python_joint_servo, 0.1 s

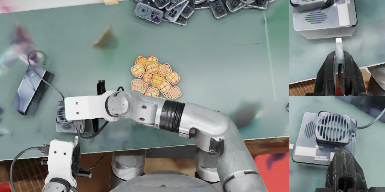R joints -61 6 72 28 37 26 19, 207 204 55, -1 79 -62, 99 8 8, 0. L joints 55 10 24 -52 -4 42 -34, 114 218 32, 68 -6 -74, -10 -99 -1, 8. Camera 150 1 849, 11 6 -99, 1 -100 -5
right.servo_j([-1.060, 0.102, 1.258, 0.482, 0.639, 0.449, 0.339])
right.gripper.move(0.000)
left.servo_j([0.954, 0.173, 0.414, -0.911, -0.071, 0.735, -0.595])
left.gripper.move(0.008)

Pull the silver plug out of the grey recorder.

right.servo_j([-1.042, 0.088, 1.291, 0.487, 0.643, 0.515, 0.325])
left.servo_j([1.000, 0.160, 0.434, -0.887, -0.082, 0.665, -0.622])
left.gripper.move(0.000)
